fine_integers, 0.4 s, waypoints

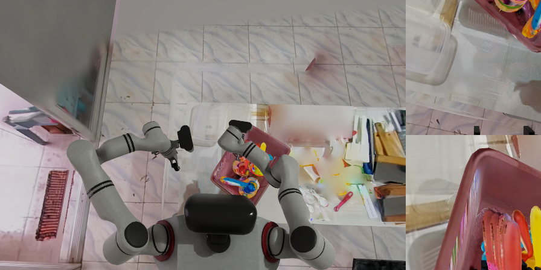R 345 -156 58, 2 -32 -95, -23 -92 31, 44. L 295 164 157, -3 -11 -99, -98 -21 5, 62. Camera 58 39 1249, 31 1 -95, 2 -100 0
34538,-15599,5794,28014,-3212,876,4366,29501,16393,15685,23593,-19091,748,6229

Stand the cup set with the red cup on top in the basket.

34473,-15575,3799,28019,-3164,857,282,29510,16401,15683,23594,-19098,738,6240
